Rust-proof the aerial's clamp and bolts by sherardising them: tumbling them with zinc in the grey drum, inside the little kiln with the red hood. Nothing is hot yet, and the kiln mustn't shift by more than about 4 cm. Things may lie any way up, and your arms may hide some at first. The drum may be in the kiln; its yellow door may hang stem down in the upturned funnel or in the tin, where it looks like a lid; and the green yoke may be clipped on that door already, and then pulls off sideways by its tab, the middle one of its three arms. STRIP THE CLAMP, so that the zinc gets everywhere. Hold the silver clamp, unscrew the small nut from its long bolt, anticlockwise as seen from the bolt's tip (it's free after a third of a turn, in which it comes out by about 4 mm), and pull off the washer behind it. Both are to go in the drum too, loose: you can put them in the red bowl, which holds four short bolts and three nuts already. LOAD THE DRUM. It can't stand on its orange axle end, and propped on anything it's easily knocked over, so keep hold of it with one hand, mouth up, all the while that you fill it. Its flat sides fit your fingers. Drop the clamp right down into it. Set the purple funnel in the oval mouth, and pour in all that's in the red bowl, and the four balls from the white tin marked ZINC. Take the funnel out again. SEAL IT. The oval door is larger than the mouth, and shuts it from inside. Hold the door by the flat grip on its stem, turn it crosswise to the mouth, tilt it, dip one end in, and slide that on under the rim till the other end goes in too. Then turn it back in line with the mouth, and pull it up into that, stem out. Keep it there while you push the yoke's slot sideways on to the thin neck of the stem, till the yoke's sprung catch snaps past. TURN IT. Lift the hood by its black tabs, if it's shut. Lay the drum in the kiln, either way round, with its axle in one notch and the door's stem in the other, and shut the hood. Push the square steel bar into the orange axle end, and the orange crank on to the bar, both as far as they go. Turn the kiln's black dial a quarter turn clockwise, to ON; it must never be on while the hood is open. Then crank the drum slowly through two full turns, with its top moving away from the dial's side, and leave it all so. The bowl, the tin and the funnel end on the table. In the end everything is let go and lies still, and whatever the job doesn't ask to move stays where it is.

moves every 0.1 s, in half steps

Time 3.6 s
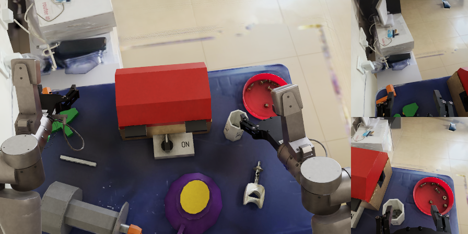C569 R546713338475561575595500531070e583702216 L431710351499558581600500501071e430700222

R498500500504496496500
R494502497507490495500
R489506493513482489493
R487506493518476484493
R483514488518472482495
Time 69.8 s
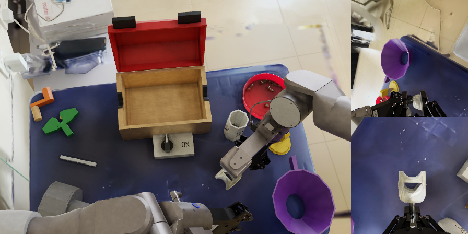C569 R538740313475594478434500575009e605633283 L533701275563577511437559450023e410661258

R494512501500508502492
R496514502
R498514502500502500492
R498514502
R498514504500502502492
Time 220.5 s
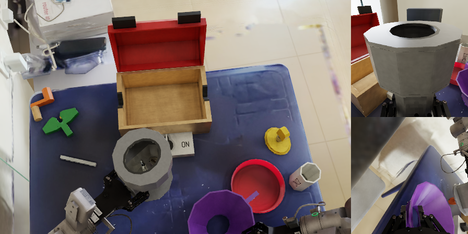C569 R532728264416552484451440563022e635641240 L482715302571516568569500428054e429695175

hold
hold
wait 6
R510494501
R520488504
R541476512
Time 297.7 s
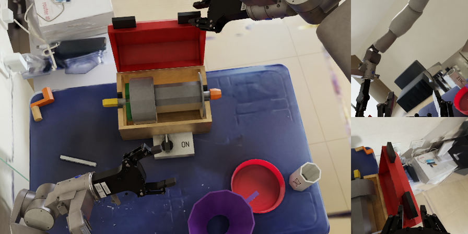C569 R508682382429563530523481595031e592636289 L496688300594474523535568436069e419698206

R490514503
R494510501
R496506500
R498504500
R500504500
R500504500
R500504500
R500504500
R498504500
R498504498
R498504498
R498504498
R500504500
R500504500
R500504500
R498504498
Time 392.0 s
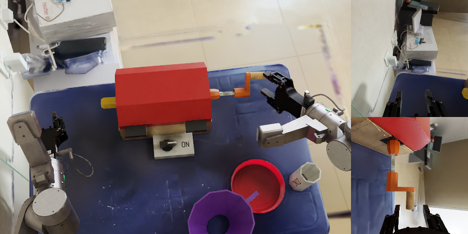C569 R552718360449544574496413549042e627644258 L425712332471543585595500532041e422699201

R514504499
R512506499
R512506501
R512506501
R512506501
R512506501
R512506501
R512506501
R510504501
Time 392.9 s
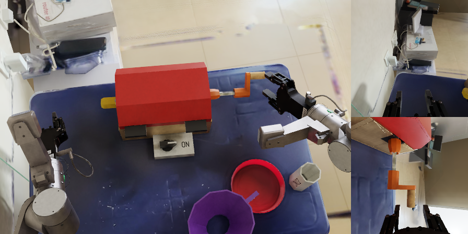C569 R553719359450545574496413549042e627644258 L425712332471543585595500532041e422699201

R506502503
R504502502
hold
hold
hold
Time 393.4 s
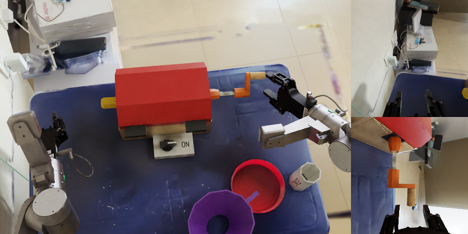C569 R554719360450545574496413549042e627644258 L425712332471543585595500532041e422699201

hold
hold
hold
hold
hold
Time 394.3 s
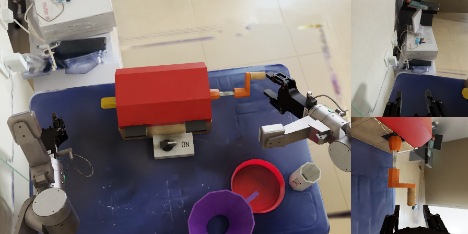C569 R554719360451545574496413549042e627644258 L425712332471543585595500532041e422699201

done
